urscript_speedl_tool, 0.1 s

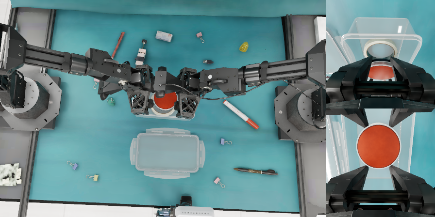R 45 898 254, -32 95 2, 9 1 100, 41. L -42 898 261, 31 95 -2, 7 0 100, 37. Camera 969, 0 97 24, 100 0 0

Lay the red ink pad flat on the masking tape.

speedl(in_tool([-0.025, -0.003, 0.055, 0.00, 0.00, 0.00]), a=5) # right
rq_move(94) # right
speedl(in_tool([0.023, -0.006, 0.053, 0.00, 0.03, 0.00]), a=5) # left
rq_move(108) # left
